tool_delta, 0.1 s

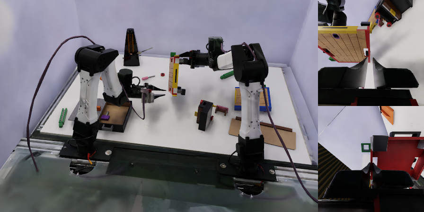R 77 652 1136, -91 18 38, -5 85 -52, 6. L 21 777 1044, 99 11 6, -6 85 -53, 15. Camera 863, 0 63 77, 100 0 0

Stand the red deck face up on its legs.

R500500500500500500494 L497496502501499500499
